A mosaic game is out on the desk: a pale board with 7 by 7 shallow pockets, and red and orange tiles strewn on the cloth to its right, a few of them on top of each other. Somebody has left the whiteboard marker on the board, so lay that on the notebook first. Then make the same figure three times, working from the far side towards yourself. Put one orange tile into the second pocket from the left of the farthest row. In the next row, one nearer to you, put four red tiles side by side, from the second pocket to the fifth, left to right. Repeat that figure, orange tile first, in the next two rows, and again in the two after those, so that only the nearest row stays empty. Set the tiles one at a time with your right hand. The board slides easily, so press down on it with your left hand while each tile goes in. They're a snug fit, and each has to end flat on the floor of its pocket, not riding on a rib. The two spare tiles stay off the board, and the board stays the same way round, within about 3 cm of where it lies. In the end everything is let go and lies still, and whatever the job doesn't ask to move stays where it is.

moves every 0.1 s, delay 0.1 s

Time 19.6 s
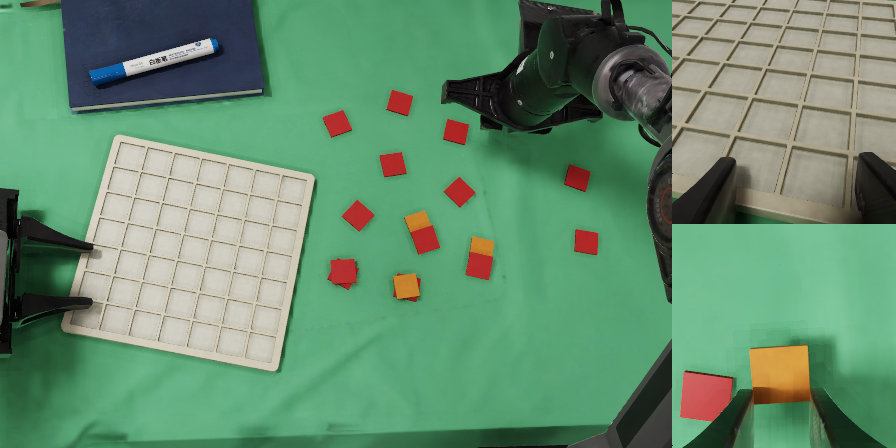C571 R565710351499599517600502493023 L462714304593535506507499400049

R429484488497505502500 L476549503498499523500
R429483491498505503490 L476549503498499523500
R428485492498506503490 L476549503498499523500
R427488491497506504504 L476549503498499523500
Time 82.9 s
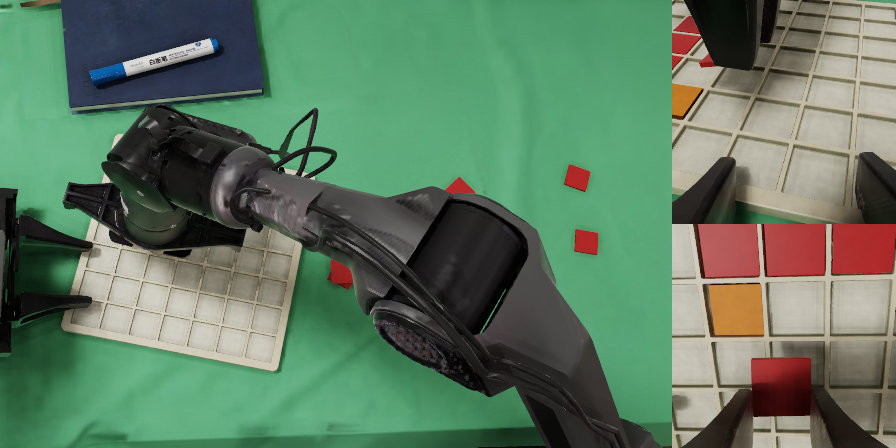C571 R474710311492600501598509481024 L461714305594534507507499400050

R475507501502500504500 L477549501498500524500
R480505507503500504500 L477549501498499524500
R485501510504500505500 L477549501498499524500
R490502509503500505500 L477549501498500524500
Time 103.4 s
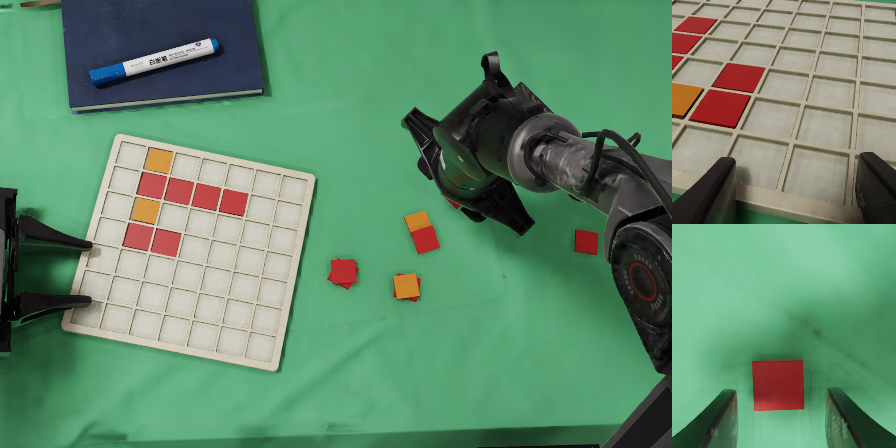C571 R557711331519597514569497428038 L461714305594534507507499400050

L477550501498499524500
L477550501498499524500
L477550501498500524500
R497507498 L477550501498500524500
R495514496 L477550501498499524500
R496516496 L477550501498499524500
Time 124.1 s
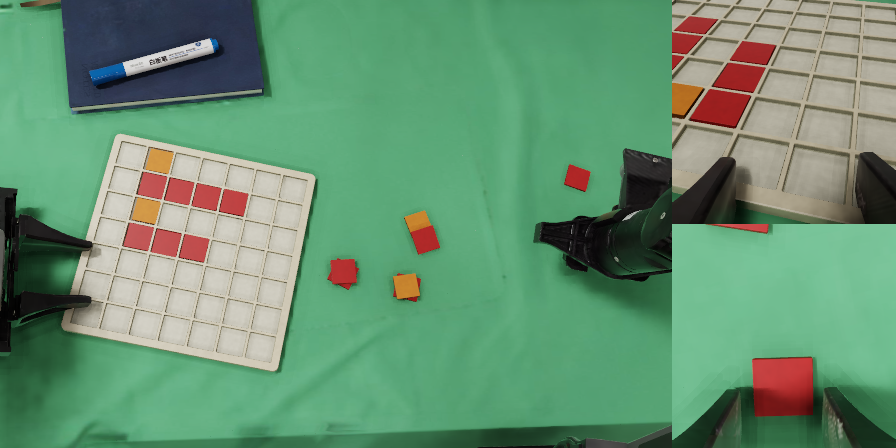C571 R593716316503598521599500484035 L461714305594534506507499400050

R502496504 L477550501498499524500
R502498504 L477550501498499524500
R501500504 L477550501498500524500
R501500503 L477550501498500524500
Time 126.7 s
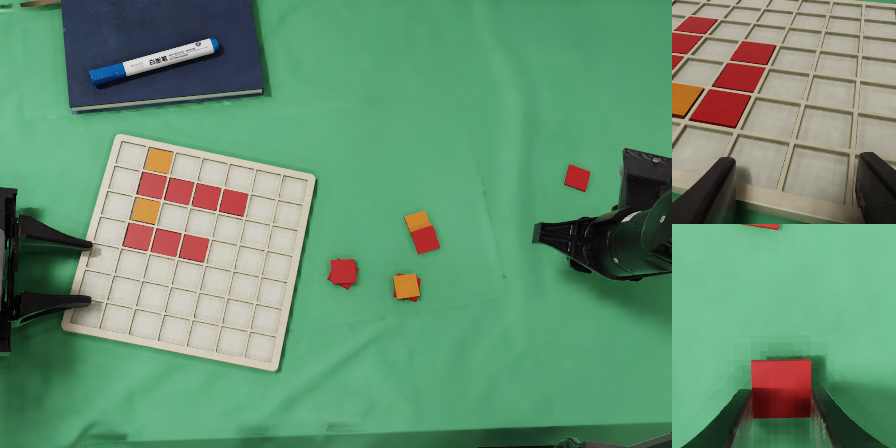C571 R590713315503598522599500484024 L461714305594534506507499400050

R436485497497501502500 L477550501498500524500
R425489495495501503500 L477549501498500524500
R422490494495502503500 L477549501498499524500
R422491496495503504500 L477549501498499524500
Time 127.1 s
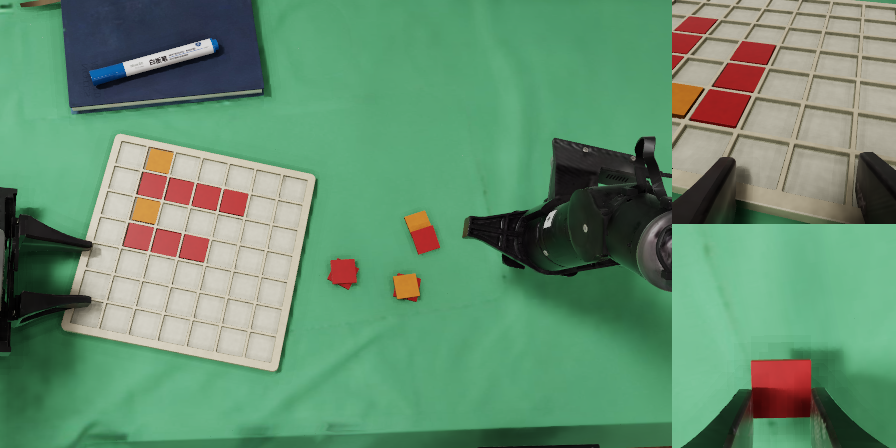C571 R569709313500598517599502486024 L461714305594534506507499400050

R421491500496503504500 L477549501498500524500
R420494500495503505500 L477549501498500524500
R418496499495503505500 L477549501498499524500
R417497498494503505500 L477549501498499524500
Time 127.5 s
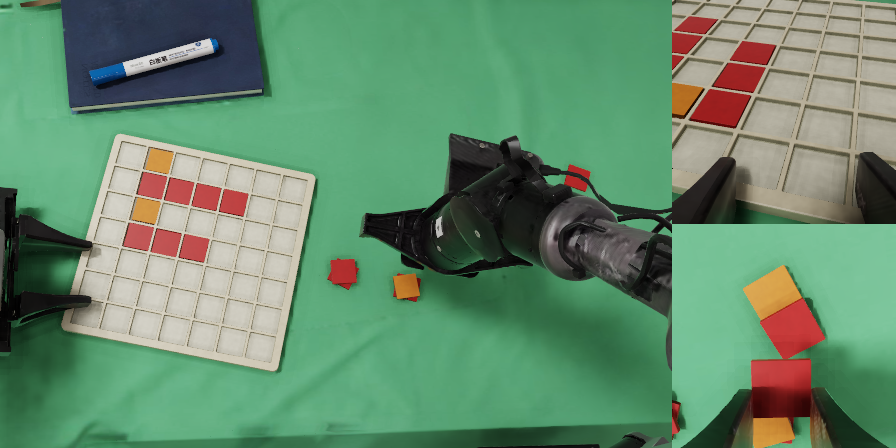C571 R542707311496599512599506485024 L461714305594534506507499400050

R416498497494503505500 L477549501498500524500
R417499497495503505500 L477549501498500524500
R417500497495503505500 L477549501498499524500
R424501497496503504500 L477549501498499524500
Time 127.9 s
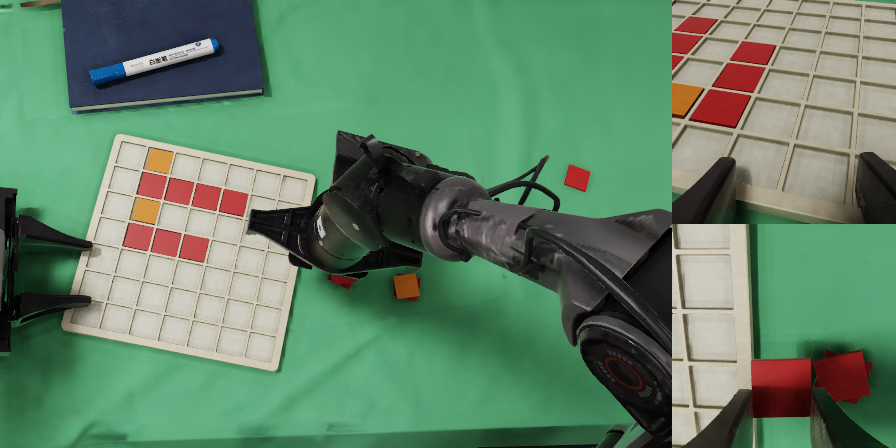C571 R512708309491599506598510484024 L461714305594534506507499400050

R432502497496503503500 L477549501498500524500
R449504497498502501500 L477549500498500524500
R462505498 L477549501498499524500
R477507501 L477549501498499524500
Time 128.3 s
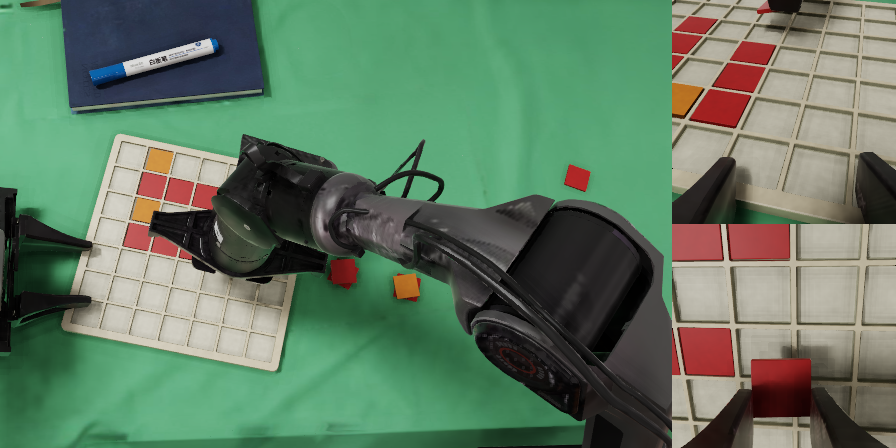C571 R493711307489599503598512482024 L461714305594534506507499400050

R486509504 L477549501498500524500
R495507506 L477549500498500524500
R499504507 L477549501498499524500
R503502507 L477549501498499524500
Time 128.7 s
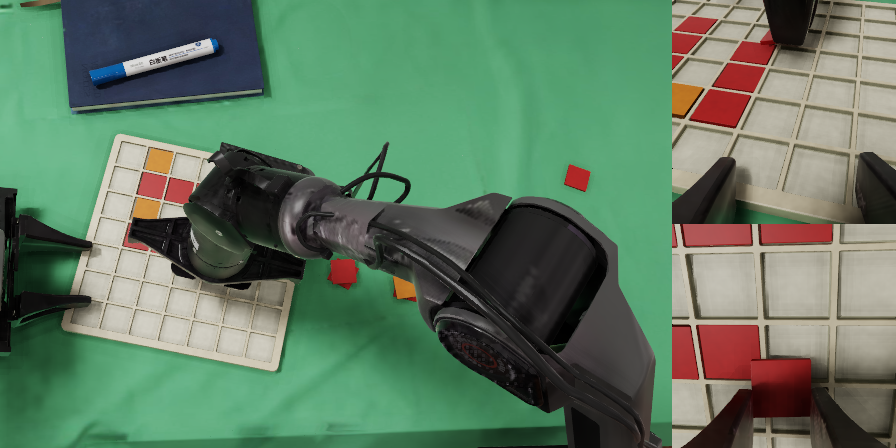C571 R491714307490599502598510481024 L461714305594534506507499400050

R507502507 L477549501498500524500
R511502508 L477549501498500524500
R514502508502500499500 L477550501498499524500
R512502509502500496500 L477550501498499524500
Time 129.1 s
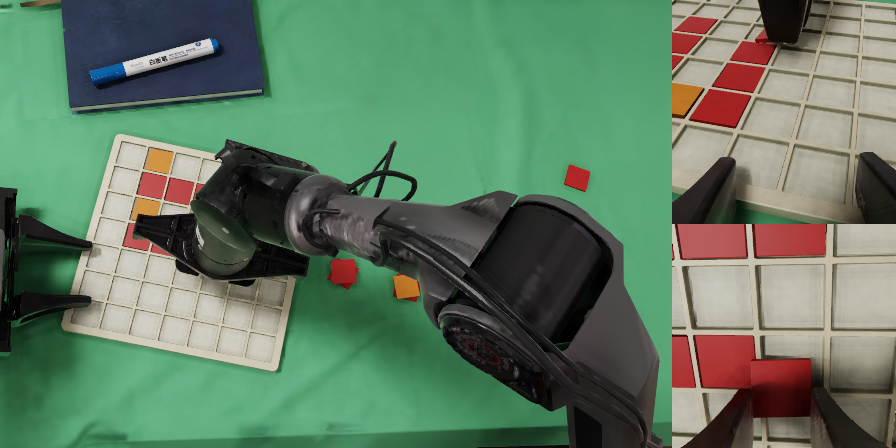C571 R493714308489599503597511481024 L461714305594534506507499400050

R509502510503500494500 L477550501498500524500
R507502508503500495500 L477550501498500524500
R505501506502500496500 L477550501498499524500
R505501504501500497500 L477550501498499524500
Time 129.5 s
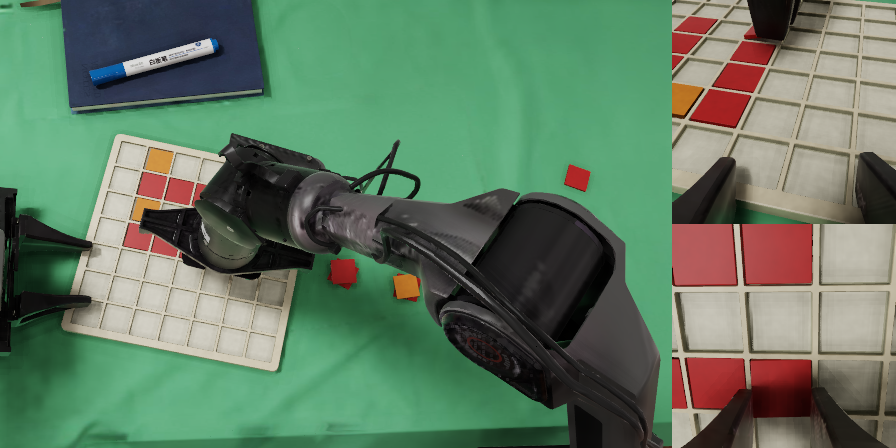C571 R494714310491599506598510482024 L461714305594534506507499400050

R504501503 L477550501498500524500
R504501503 L477550501498500524500
R504501503 L477550501498499524500
R504501503 L477550501498499524500
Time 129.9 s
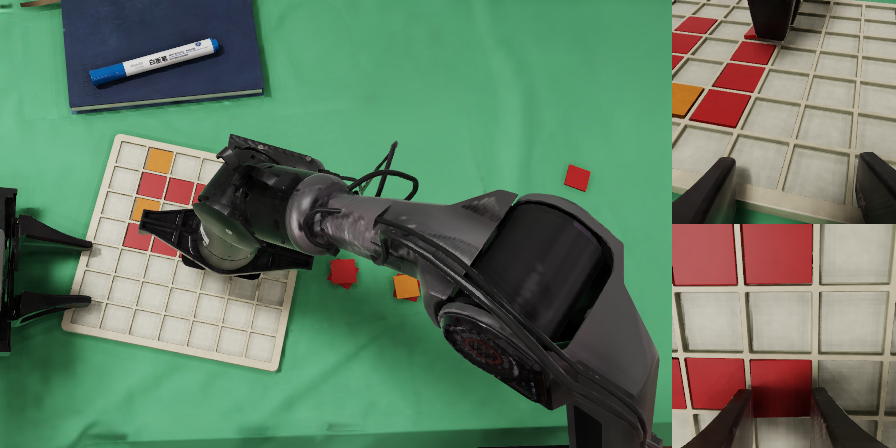C571 R494714310492599506598509482024 L461714305594534506507499400050

R504500503 L476551501498500524500
R504500503 L476551501498500524500
R504501503 L476551501498499524500
R503500503 L476551501499499524500
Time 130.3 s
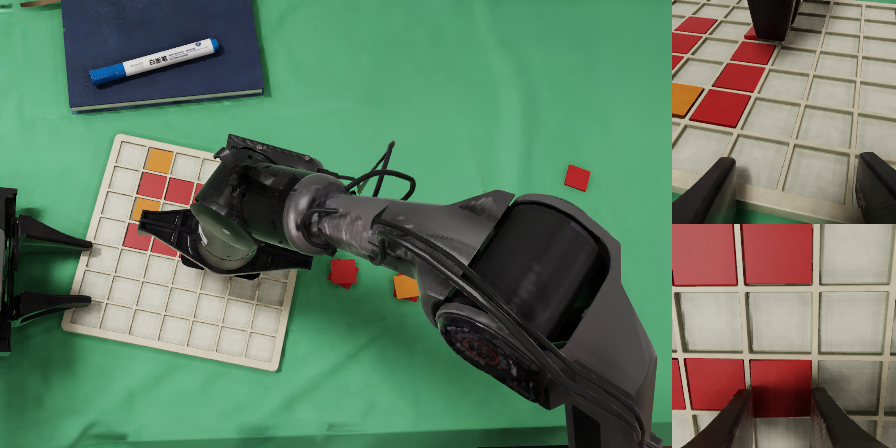C571 R494714310492600506598509482024 L461714305594534506507499400050

R503500503500501499514 L477551501498500524500
R503500502500501499511 L477551500498500524500
R503500502500501500505 L476551501499500524500
R496498499 L476551501498500524500
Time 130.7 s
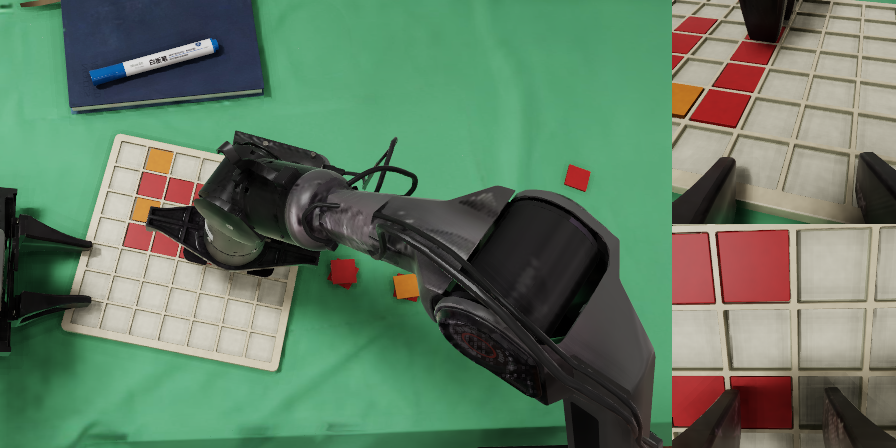C571 R496715312496600506598506481035 L461714305594534506507499400050

R493498497 L476551501498500524500
R494498497 L476551501498499524500
R494492497 L476551501498499524500
R493486498 L476551501498500524500
R503481497500499501500 L476551501498500524500
R511477497501498501500 L476552501498500524500
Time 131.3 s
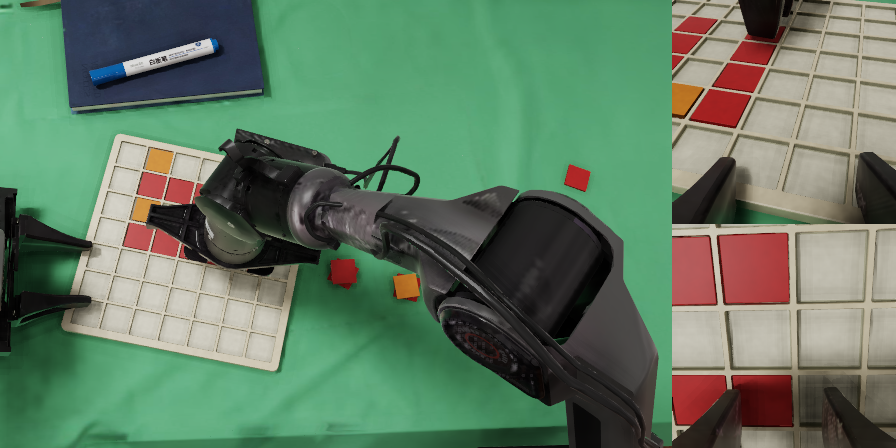C571 R496714312495600506598506481035 L461714305594534506507499400050

R534479494503494499500 L476552501498499524500
R554484490505490497500 L476552501499499524500
R569490490508486495500 L476551501499500524500
R573493493511482495500 L476551500498500524500
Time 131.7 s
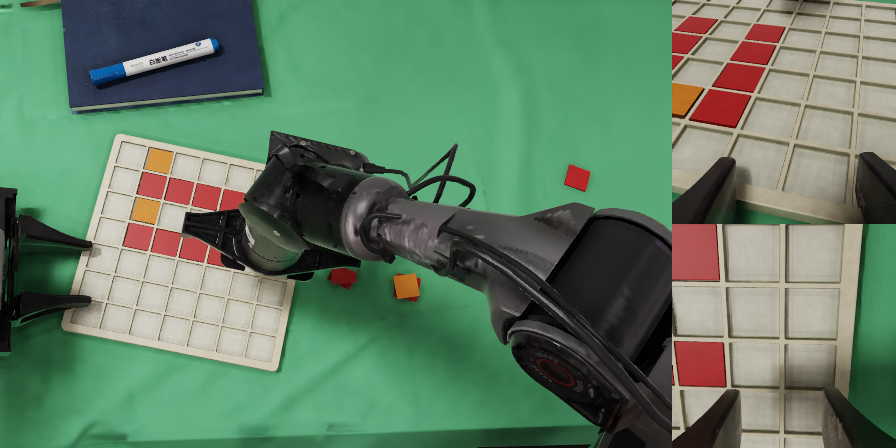C571 R508707308496600508599505487035 L461714305594534507507499400050

R571497494512481495500 L476551501498500524500
R569499494511482496500 L476551501498500524500
R557503494509485497500 L476551501498499524500
R547506495507488498500 L476551501498499524500
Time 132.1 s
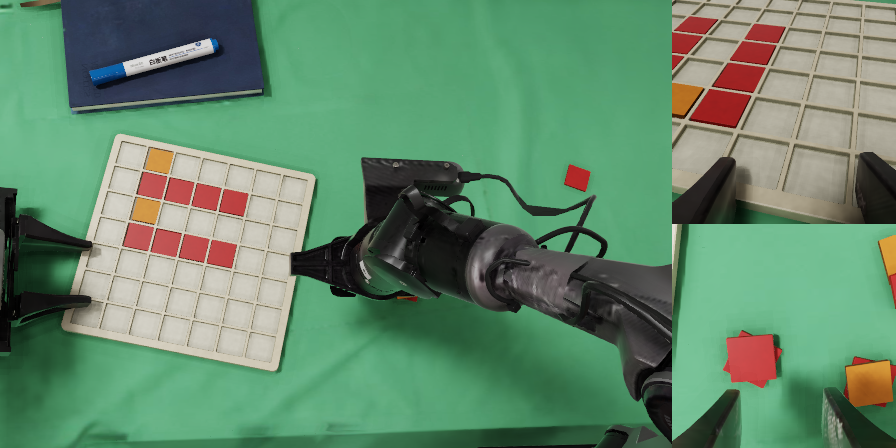C571 R533706305499598518600500504035 L461714305594534507507499400050

R526510497505492499500 L476551501498500524500
R511512499503495500500 L476551501498500524500
R502508501503497501500 L476551501498499524500
R499504501 L476551501499499524500
